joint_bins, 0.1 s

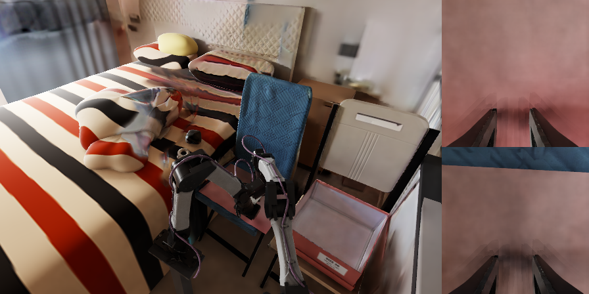R joints 35 155 143 -67 12 38, 473 61 28, 27 -7 -96, -7 -100 6, 26. L joints -34 100 48 -18 -8 -26, 303 56 26, 36 -8 -93, -11 -99 4, 25. Camera -329 -175 911, 68 42 -60, 52 -85 0

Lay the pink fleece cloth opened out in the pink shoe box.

123 115 109 138 128 123 74 128 128 128 128 128 128 74
